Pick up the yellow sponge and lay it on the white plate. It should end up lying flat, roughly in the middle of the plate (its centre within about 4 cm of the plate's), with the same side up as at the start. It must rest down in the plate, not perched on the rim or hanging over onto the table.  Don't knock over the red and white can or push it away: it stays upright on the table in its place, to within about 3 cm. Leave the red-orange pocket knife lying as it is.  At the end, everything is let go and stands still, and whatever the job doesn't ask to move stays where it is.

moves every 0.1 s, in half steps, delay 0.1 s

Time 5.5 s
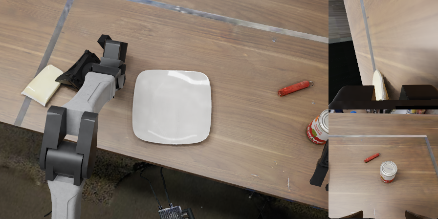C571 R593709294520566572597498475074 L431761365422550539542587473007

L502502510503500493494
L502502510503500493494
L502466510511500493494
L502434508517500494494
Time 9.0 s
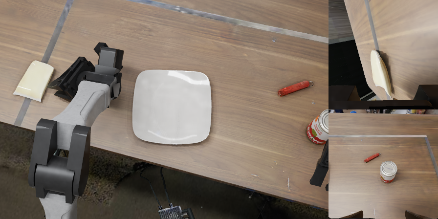C571 R593709294520566572597498475074 L431754355424553538543584467029

hold
L501500512
L500500525504498499500
L497506538506498499500
L495508547508496498500
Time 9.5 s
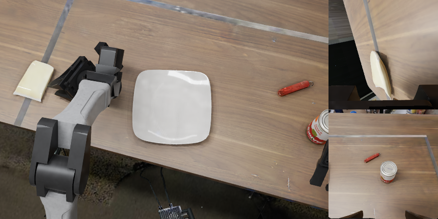C571 R593709294520566572597498475074 L431754356424553538542584467029

L490512545508496498500
L486512544508494498500
L484512535508494498500
L484512528506494499500
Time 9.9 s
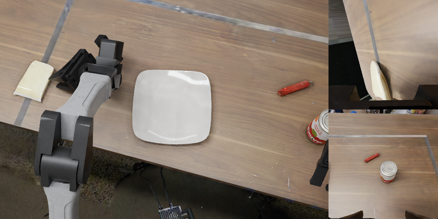C571 R593709294520566572597498475074 L430757363424552538543585469029

L485510522506496499500
L485508522506496499500
L482508521506494499500
L480506521506494499500
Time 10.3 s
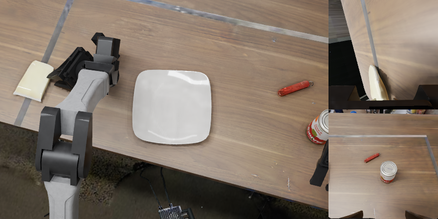C571 R593709294520566572597498475074 L428759364423553537544585470029

L480504519506494499500
L477506516506494499500
L475508514506494499500
L475510514506494499500
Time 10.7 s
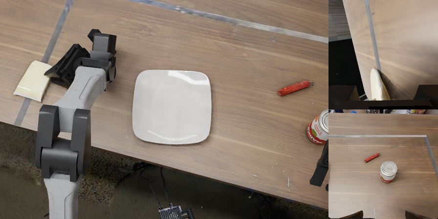C571 R593709294520566572597498475074 L426760367422552536544585472029

L469510516506492499500
L465508519508490498500
L467508516508492498500
L472510511506494499500
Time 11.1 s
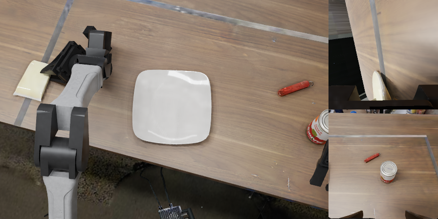C571 R593709294520566572597498475074 L422760369421551535545586475029

L483510506503496497471
L491510506503496497471
L494506508504498499484
L498502509506498499492
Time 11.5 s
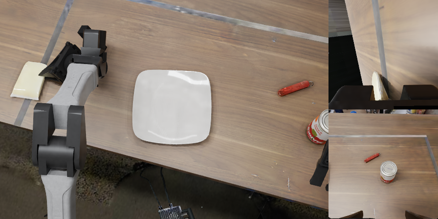C571 R593709294520566572597498475074 L420761369421551533545586476008

L498500509506498499492
L498500509506498499492
L497500507
hold
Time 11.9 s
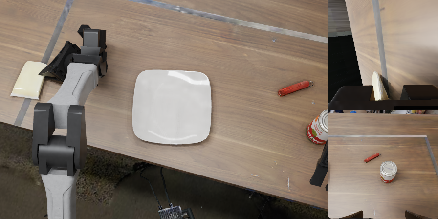C571 R593709294520566572597498475074 L420761370421551533546586476008

hold
hold
hold
L500478502506500499492
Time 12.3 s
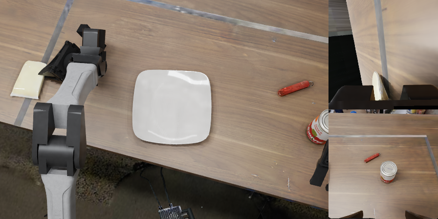C571 R593709294520566572597498475074 L419761370421551533546586478008

L501454504510500500492
L500424502516500498492
L500396502522500499492
L500372500528500497492
L499360496529500499493
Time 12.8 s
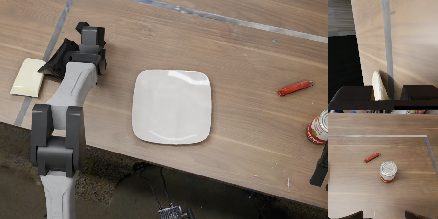C571 R593709294520566572597498475074 L420756371421550536547586481008

L499386494522500499492
L500420490516500500493
L499454488506500501493
L499472486
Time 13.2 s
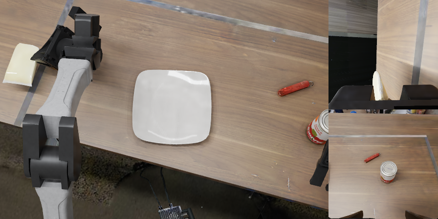C571 R593709294520566572597498475074 L420742372422546542548587492008

L499474486
L499474486
L499474486
L499474486
L499476486
L500478490
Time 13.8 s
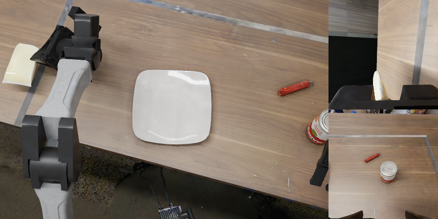C571 R593709294520566572597498475074 L420741371422546542548587492008

L499486494
L499498496
L499506496
L499506496
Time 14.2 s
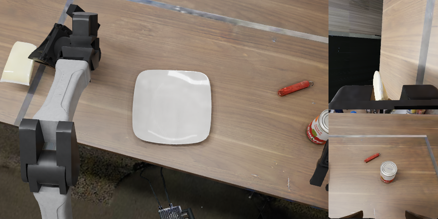C571 R593709294520566572597498475074 L420738371422546543548588494008

L500506498
L500506498
L500504500
L500504500
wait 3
L518490496502504501493
L535476490502508501493
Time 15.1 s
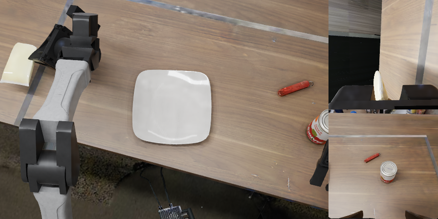C571 R593709294520566572597498475074 L420738370422546542548587493007

L570466483504516501493
L605448483508526500493
L642448476510536500493
L658458473508542498493
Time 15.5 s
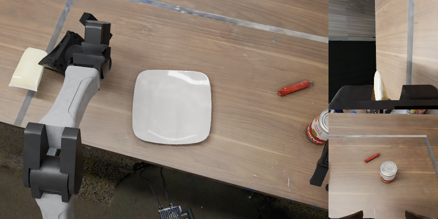C571 R593709294520566572597498475074 L430737366425547547546587486007

L661474470506544499493
L659488470506544499493
L659498468503544497493
L659500468503546497493
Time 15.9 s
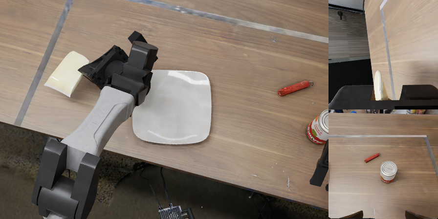C571 R593709294520566572597498475074 L456736360439547563541588474007

L661500468505546495493
L660502466505546495493
L660508466503546495493
L660512464499546496493
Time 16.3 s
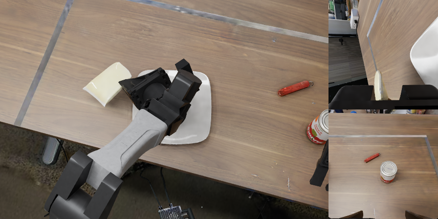C571 R593709294520566572597498475074 L481738352455548576531588463007

L650526466497540497493
L643542470496536499493
L619558482492528502493
L598564489493522504493
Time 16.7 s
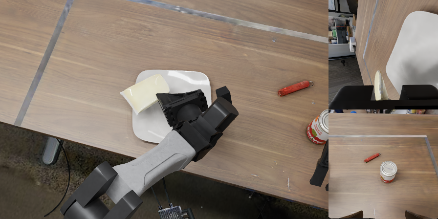C571 R593709294520566572597498475074 L504742345471548583521587456007

L567552498494514501493
L550538503496510501493
L535520510499506496493
L529510512501504494493
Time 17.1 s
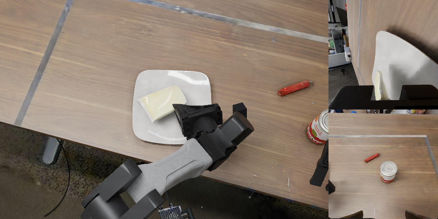C571 R593709294520566572597498475074 L512750342475551582513586451007

L523504511501504494493
L521504511501504494493
L521506509501504494493
L521506509501504494493
L518504508501504494493
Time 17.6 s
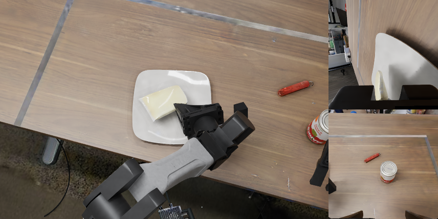C571 R593709294520566572597498475074 L513750343475551582514586451007

L514504507
L507502503
L504500501
hold
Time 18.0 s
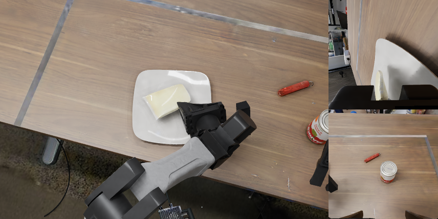C571 R593709294520566572597498475074 L515751344478551583515586451007

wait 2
L500508498499498502493
L500516500497498505493
L498520499497498505493
L495522495496500507493
L492516494497500505494
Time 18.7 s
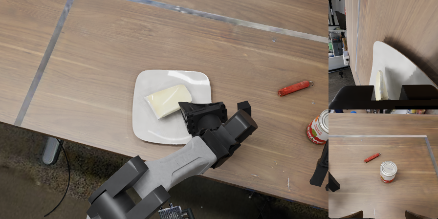C571 R593709294520566572597498475074 L516753344477552583515586450007

L493514496497498505494
L493512496497498505514
L495510495497498505514
L495504495499498502513
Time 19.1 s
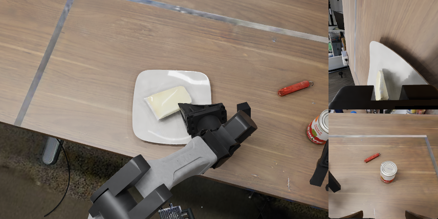C571 R593709294520566572597498475074 L516755344477552582513585450015

L495500495
L495498495
L495498495
L495498495
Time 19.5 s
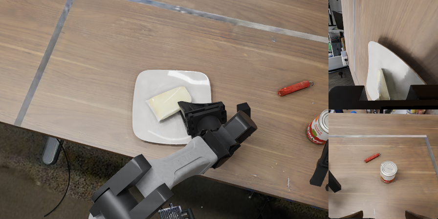C571 R593709294520566572597498475074 L516755344477552582513585449019

L499482486502502500500
L503466477503504497500
L507438461506508492500
L510410448511512487500
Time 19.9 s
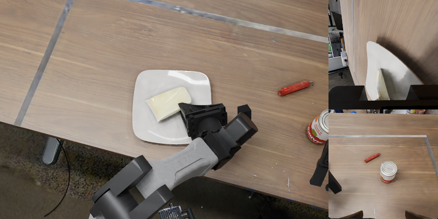C571 R593709294520566572597498475074 L516755342477553582512585449019

L511388442514514482500
L511382442515514478500
L505396453514510480500
L499416463512508483500
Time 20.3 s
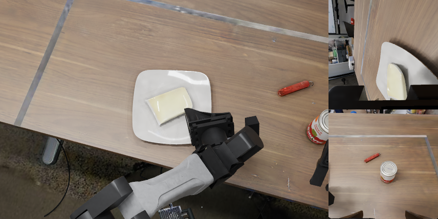C571 R593709294520566572597498475074 L520739334489549586515587453019

L494446475508504490540
L490468482505502495540
L489484488503500497540
L487490491502500500520
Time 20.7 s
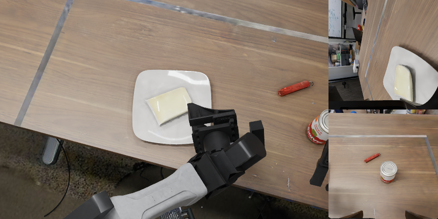C571 R593709294520566572597498475074 L522731331495546589520587456060

L486490493502500500507
L488488493
L488486495
L488486495
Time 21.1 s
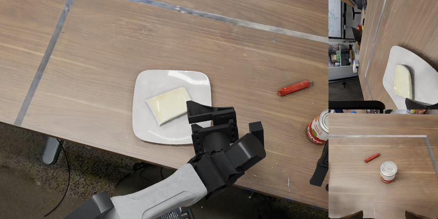C571 R593709294520566572597498475074 L521731330495546588519587455074

L493486496
L496490499
hold
hold
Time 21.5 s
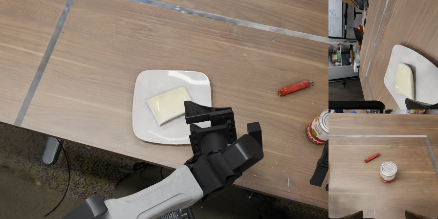C571 R593709294520566572597498475074 L520729330495546589520588456074

hold
hold
hold
hold
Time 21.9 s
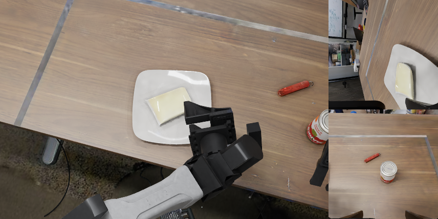C571 R593709294520566572597498475074 L520730329495546589520588456074

hold
hold
hold
hold
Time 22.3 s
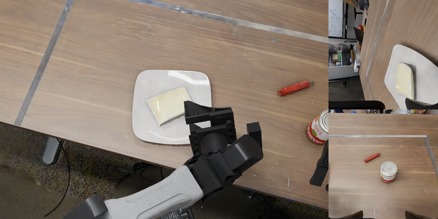C571 R593709294520566572597498475074 L520729330495545589520588457074

hold
hold
hold
hold
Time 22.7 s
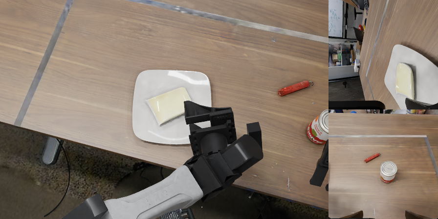C571 R593709294520566572597498475074 L520729330495545589520588457074

hold
hold
hold
hold
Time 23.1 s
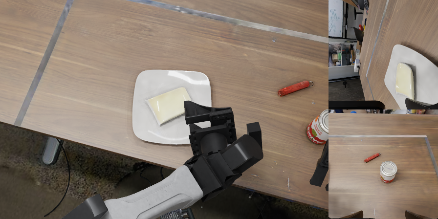C571 R593709294520566572597498475074 L520729330495545589520588457074

done
